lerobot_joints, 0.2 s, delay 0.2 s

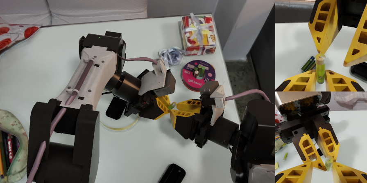R joints -8 88 25 40 -56 2, 345 -87 130, 62 76 -21, 67 -65 -36, 24. L joints -15 133 107 -77 58 91, 364 -62 105, -32 -79 -52, -95 25 19, 9. Camera 60 32 786, 46 -4 -89, -9 -100 0
{"right_j1.pos": -7.8, "right_j2.pos": 87.5, "right_j3.pos": 24.9, "right_j4.pos": 39.9, "right_j5.pos": -56.3, "right_j6.pos": 2.0, "right_grip.pos": 25, "left_j1.pos": -14.6, "left_j2.pos": 132.6, "left_j3.pos": 107.4, "left_j4.pos": -76.7, "left_j5.pos": 58.3, "left_j6.pos": 90.5, "left_grip.pos": 10}

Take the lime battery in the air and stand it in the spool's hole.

{"right_j1.pos": -7.5, "right_j2.pos": 89.0, "right_j3.pos": 26.3, "right_j4.pos": 40.7, "right_j5.pos": -54.9, "right_j6.pos": 2.2, "right_grip.pos": 26, "left_j1.pos": -14.7, "left_j2.pos": 132.3, "left_j3.pos": 107.2, "left_j4.pos": -76.8, "left_j5.pos": 59.0, "left_j6.pos": 90.8, "left_grip.pos": 4}
